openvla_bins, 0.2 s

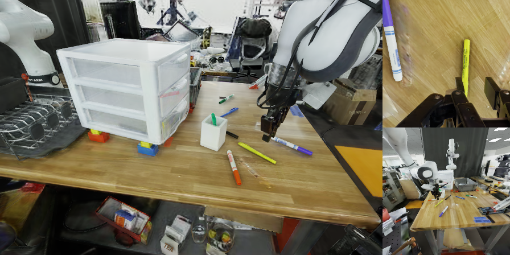R 239 24 574, -2 84 54, -71 37 -60, 32. Camera 420, 2 -84 -55

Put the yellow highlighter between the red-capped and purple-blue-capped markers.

128 128 128 128 128 128 93
